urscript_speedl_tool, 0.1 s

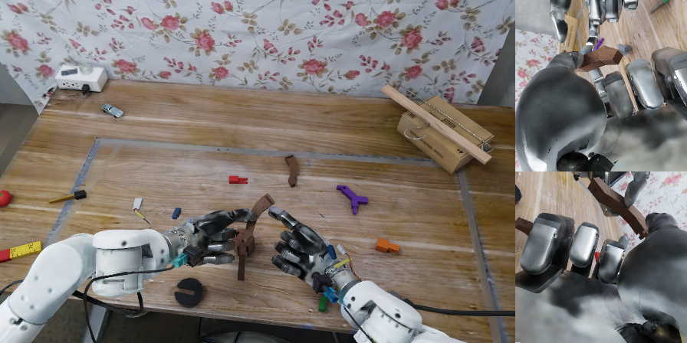R 31 673 402, -63 -32 71, 5 -93 -37, 34, tips 30 -137 246, 30 -180 245, 29 -143 144, 51 -138 138, 63 -148 117. L -7 676 396, 97 8 21, -14 95 27, 11, tips -38 159 225, -39 180 226, -14 157 133, 6 159 130, 23 168 117. Camera 891, 0 80 60, 100 0 0

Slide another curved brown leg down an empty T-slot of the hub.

speedl(in_tool([0.014, -0.010, 0.042, 0.00, 0.00, 0.00]), a=5) # right
rq_move(158) # right
set_thumb([0.000, 0.000, 0.000]) # right
set_index([0.000, 0.000, 0.000]) # right
set_middle([0.000, 0.000, 0.000]) # right
set_ring([0.000, 0.000, 0.000]) # right
set_little([0.000, 0.000, 0.000]) # right
speedl(in_tool([-0.002, -0.003, 0.002, 0.00, 0.00, 0.00]), a=5) # left
rq_move(255) # left
set_thumb([0.000, 0.000, 0.000]) # left
set_index([0.000, 0.000, 0.000]) # left
set_middle([0.000, 0.000, 0.000]) # left
set_ring([0.000, 0.000, 0.000]) # left
set_little([0.000, 0.000, 0.000]) # left
